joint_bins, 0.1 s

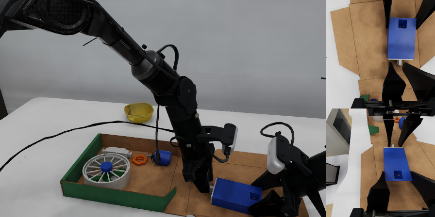R joints -10 129 -39 -91 -45 4, 271 -180 24, 10 69 -71, 99 -15 0, 64. L joints -46 137 -88 -23 34 70, 292 -75 26, -5 -34 -94, -99 12 1, 31. Camera -167 -73 435, 88 18 -45, 20 -98 0

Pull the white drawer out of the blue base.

128 128 128 128 128 128 60 128 128 128 128 128 128 81
